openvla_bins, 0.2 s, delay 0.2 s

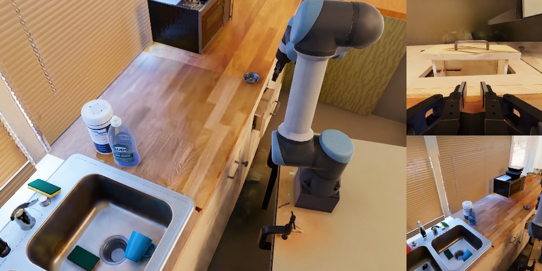R 340 -280 1509, -14 60 79, -41 69 -60, 21. Camera 1268, 0 -66 -75

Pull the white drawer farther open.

126 139 151 131 122 133 64
